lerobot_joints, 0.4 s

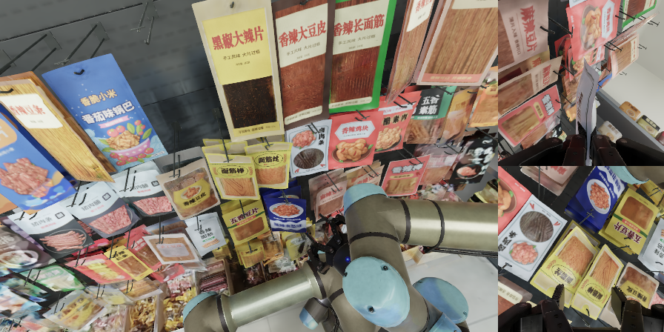R joints 157 -113 109 38 -218 -183, 190 -58 1220, 92 17 -35, -33 81 -48, 55. L joints 3 -1 93 -306 -67 139, 263 -238 809, 42 -75 50, -69 9 71, 4. Camera -123 92 1800, 71 -5 -70, -24 -96 -17
{"right_j1.pos": 157.4, "right_j2.pos": -113.3, "right_j3.pos": 109.1, "right_j4.pos": 37.6, "right_j5.pos": -217.9, "right_j6.pos": -182.6, "right_grip.pos": 62, "left_j1.pos": 2.7, "left_j2.pos": -1.1, "left_j3.pos": 93.4, "left_j4.pos": -305.6, "left_j5.pos": -67.1, "left_j6.pos": 139.1, "left_grip.pos": 5}

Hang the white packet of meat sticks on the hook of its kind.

{"right_j1.pos": 157.4, "right_j2.pos": -113.3, "right_j3.pos": 109.1, "right_j4.pos": 37.6, "right_j5.pos": -217.9, "right_j6.pos": -182.6, "right_grip.pos": 62, "left_j1.pos": 10.2, "left_j2.pos": -3.8, "left_j3.pos": 87.7, "left_j4.pos": -310.8, "left_j5.pos": -75.4, "left_j6.pos": 151.5, "left_grip.pos": 0}
